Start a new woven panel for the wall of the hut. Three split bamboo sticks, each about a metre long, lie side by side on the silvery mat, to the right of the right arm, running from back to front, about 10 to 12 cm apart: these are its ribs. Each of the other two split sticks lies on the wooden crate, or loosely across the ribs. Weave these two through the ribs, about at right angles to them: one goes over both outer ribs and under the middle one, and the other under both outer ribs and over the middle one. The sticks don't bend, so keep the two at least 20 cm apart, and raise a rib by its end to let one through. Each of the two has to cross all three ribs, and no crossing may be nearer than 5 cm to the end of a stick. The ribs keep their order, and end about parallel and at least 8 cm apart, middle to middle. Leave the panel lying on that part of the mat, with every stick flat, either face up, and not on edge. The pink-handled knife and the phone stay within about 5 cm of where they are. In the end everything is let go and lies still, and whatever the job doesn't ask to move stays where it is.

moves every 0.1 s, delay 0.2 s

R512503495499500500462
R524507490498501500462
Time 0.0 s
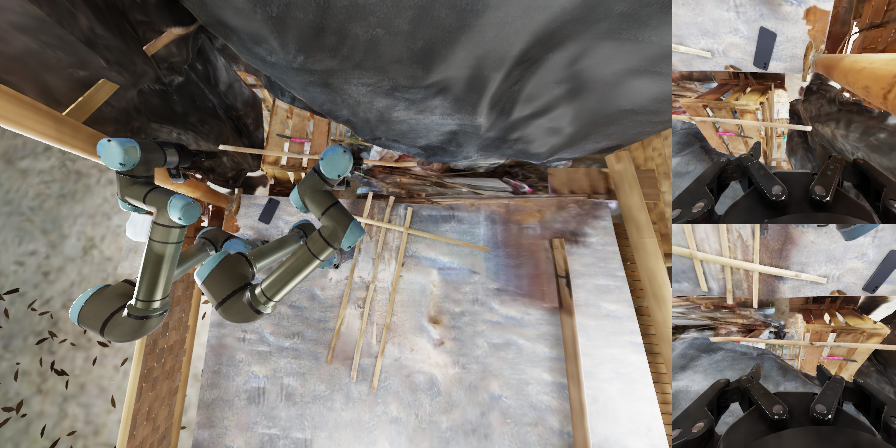C581 R500672340506588548400502509087 L362673349503587549400500505088

R544512482497501500463
R553515478497501501478
R563518474496501501494
R564519473496502501500
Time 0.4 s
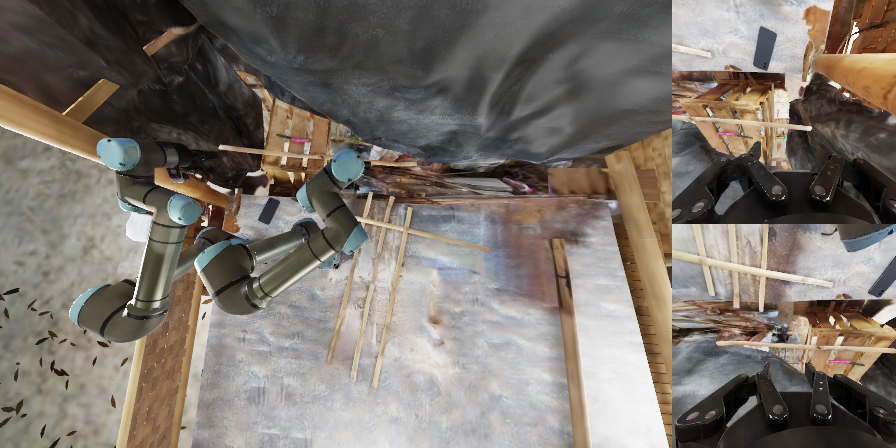C581 R507673337507588546401503510056 L362673349503587549400500505088

R566519470496502501500
R565518467496502501500
R561518462496501501500
R558519457495501500500
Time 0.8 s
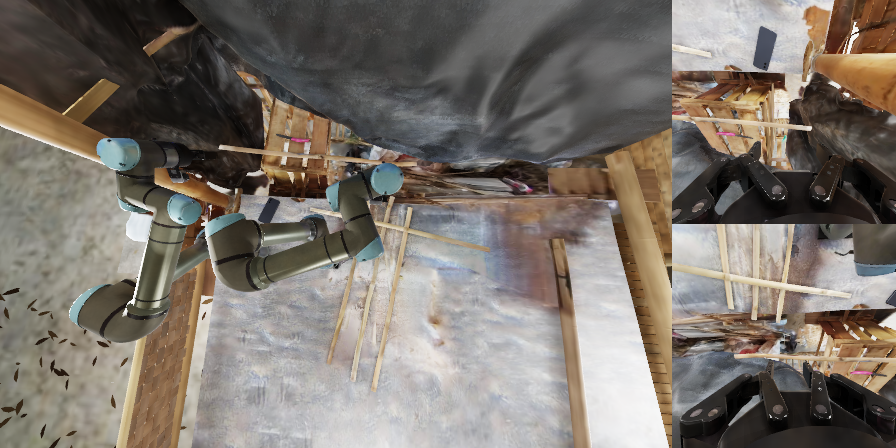C581 R533681325506591541401502512050 L362673349503587549400500505088

R553519451495501500500
R550519448495502501500
R544519443496502501500
R540519439496502501500
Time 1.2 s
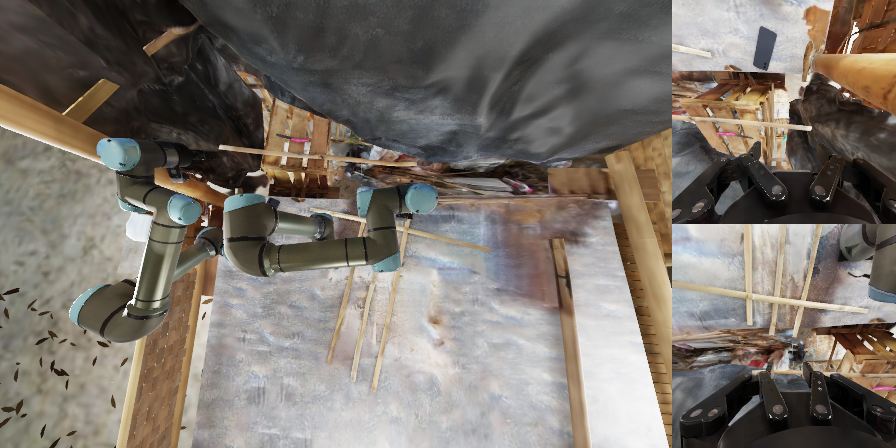C581 R554688309506593535401502513050 L362673349503587549400500505088

R534518435496501500500
R530519434496501501500
R524518432496501501500
R520519430496502501500
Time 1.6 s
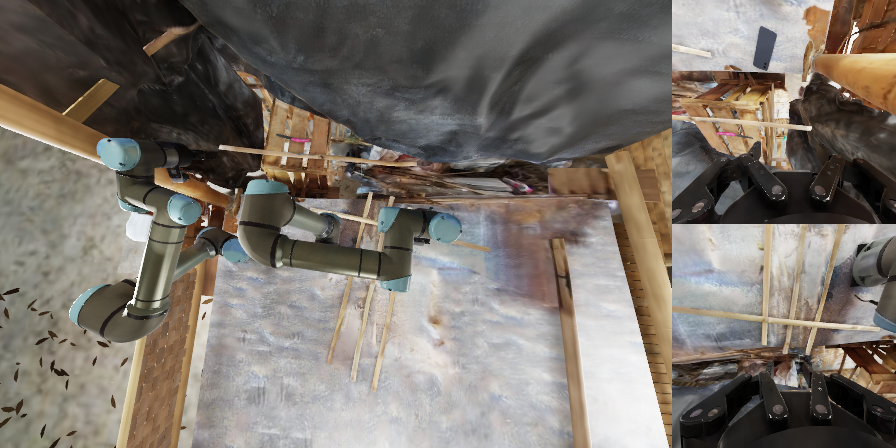C581 R568695287506595530401502515050 L362673349503587549400500505088

R515519429496502501500
R512520428496502501500
R505520428496501501500
R501519427495501501500
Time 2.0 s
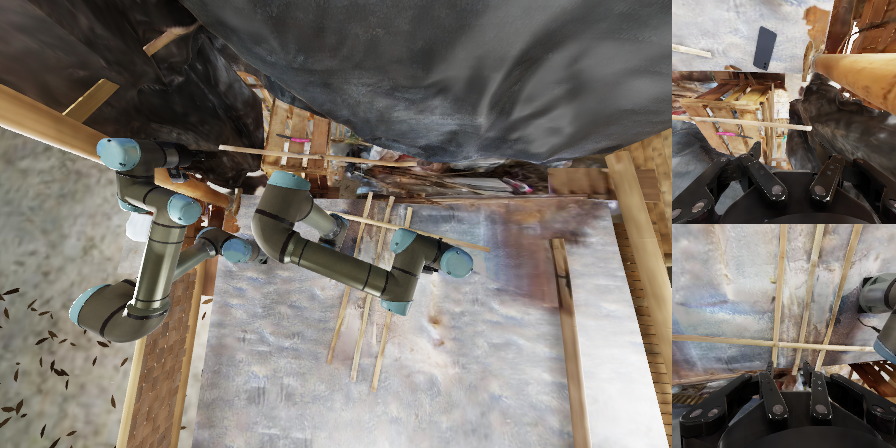C581 R575701264506596526401502517050 L362673349503587549400500505088

R495519427495501501500
R492519428496502502500
R487519428496502501500
R485519429496502501500
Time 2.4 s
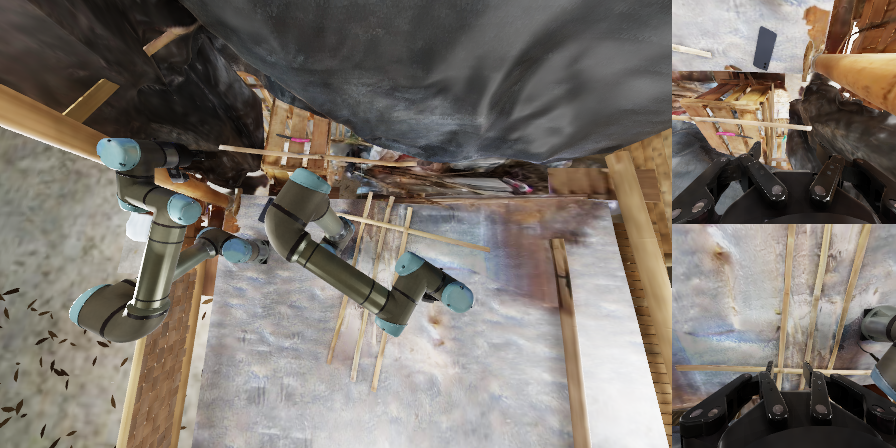C581 R576709234505598520402501519050 L362673349503587549400500505088

R481518429496501501500
R480518430497501502500
R478517430497501501500
R477517431496501501500
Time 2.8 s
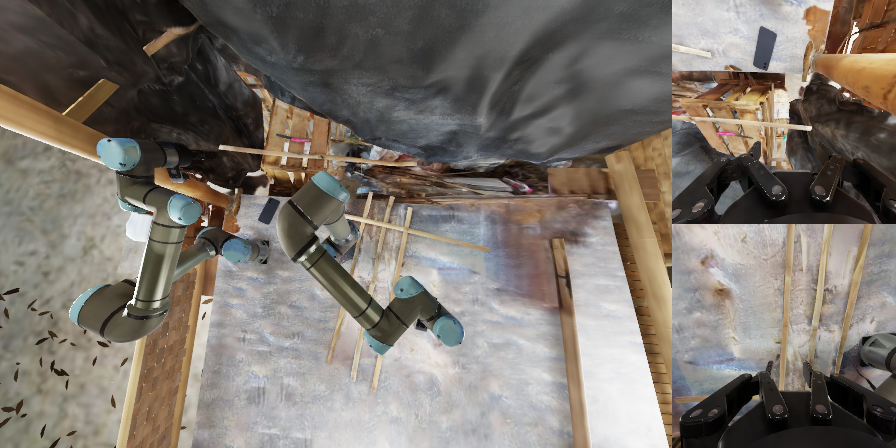C581 R570715208504599515402501521050 L362673349503587549400500505088

R474517431496501501500
R473517432497501502500
R472516433497502501500
R472515432497501501500
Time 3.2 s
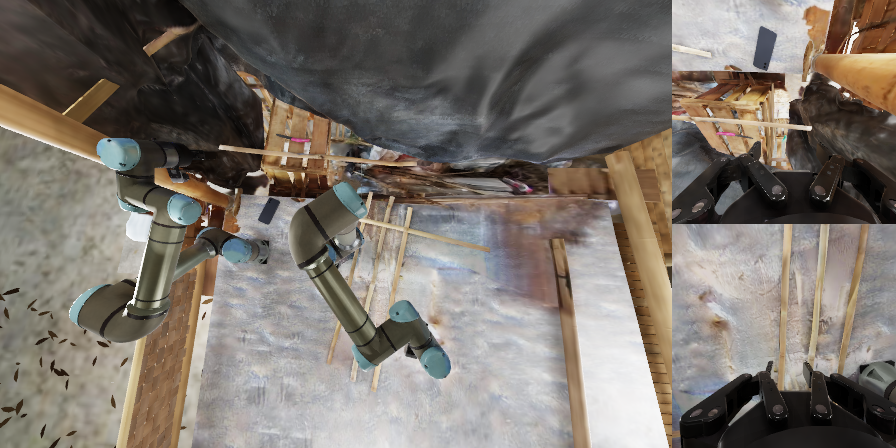C581 R561721183503599510402500522050 L362673349503587549400500505088

R470515432496501501500
R469515432497501501500
R469514433496502501500
R469514433497501501500
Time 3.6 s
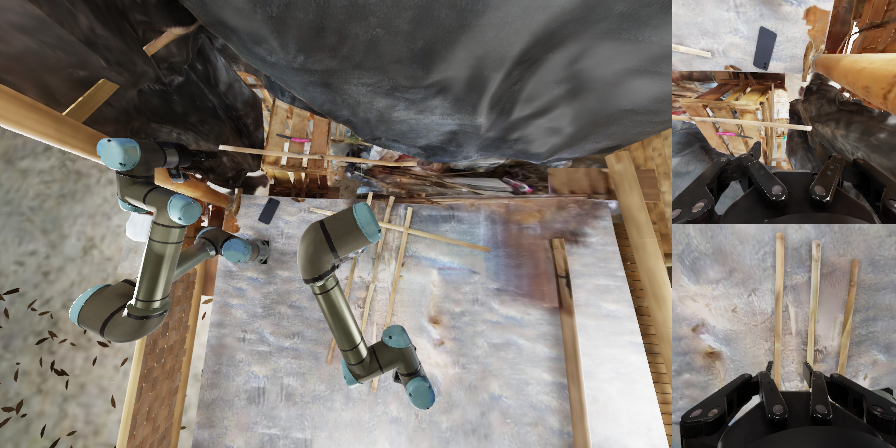C581 R550727158501600506403500523050 L362673349503587549400500505088

R472513439497501501500
R474512446497501501500
R482508461
R486506471
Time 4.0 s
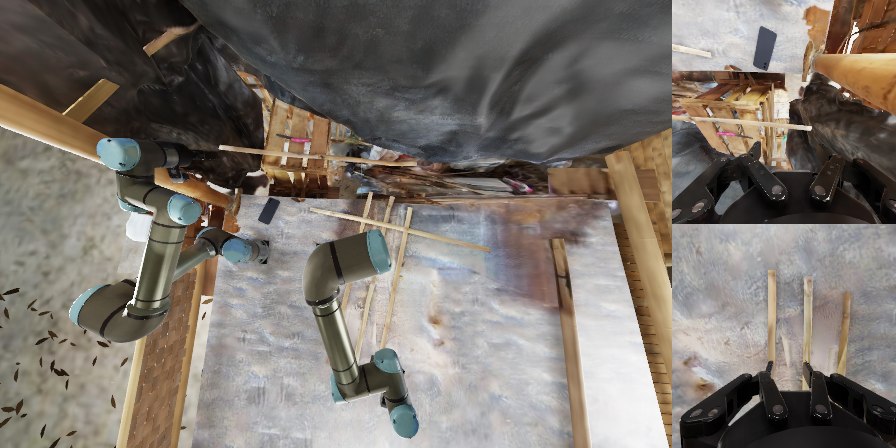C581 R540732135500600502403500525050 L362673349503587549400500505088

R494502486
R497501493
hold
hold
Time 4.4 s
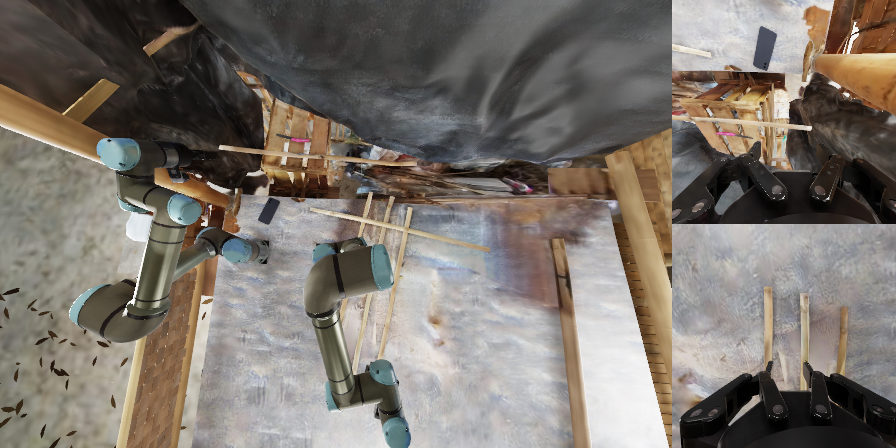C581 R535734126500600501403500525050 L362673349503587549400500505088

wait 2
R493510500
R486520501
R475536503
R470543504
R469545504
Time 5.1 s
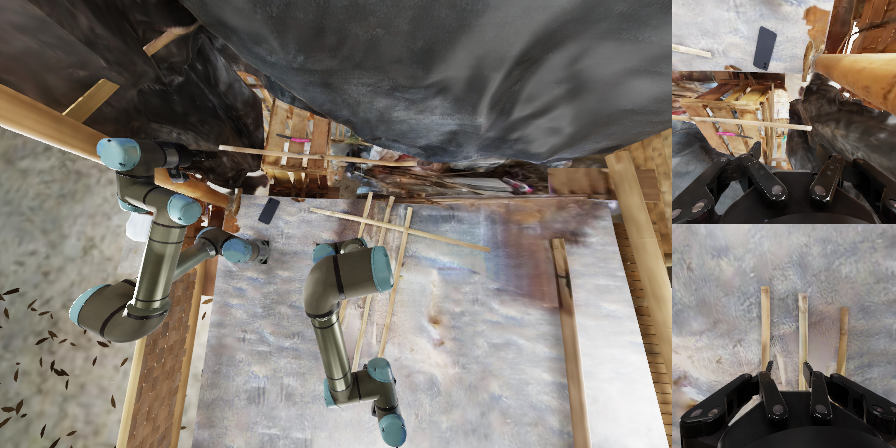C581 R532738126500600500403500525050 L362673349503587549400500505088

R471541503
R478531503
R484523503
R493511502
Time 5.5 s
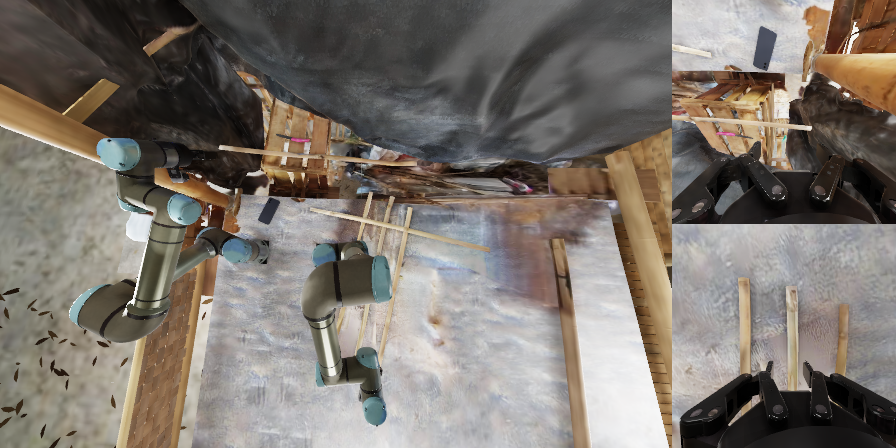C581 R522753127500600500403500525050 L362673349503587549400500505088

R496505501
hold
hold
hold
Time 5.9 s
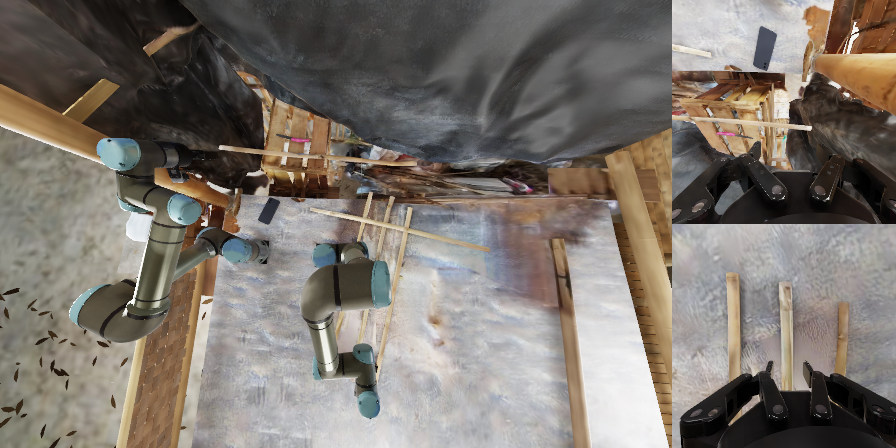C581 R519758127500600500403500525050 L362673349503587549400500505088

hold
R499513501
R499524501
R499532501500499500500
R499531501
R499524501
R499518500
